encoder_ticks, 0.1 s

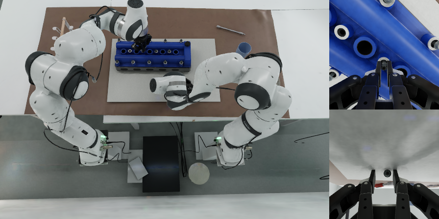R joints 12 11 44 -138 -42 102 -19, 289 -206 22, 21 -71 -67, 96 28 0, 34. L joints -33 10 -3 -112 1 123 -71, 506 111 115, -2 0 -100, 63 -78 -1, 12. Camera -181 -22 1149, 29 0 -96, 0 -100 0
2189,2168,2545,475,1567,3211,1828,34,1676,2160,2015,776,2057,3443,1237,12

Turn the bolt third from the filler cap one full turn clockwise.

2196,2182,2543,496,1563,3178,1833,33,1692,2155,1995,768,2078,3457,1529,0
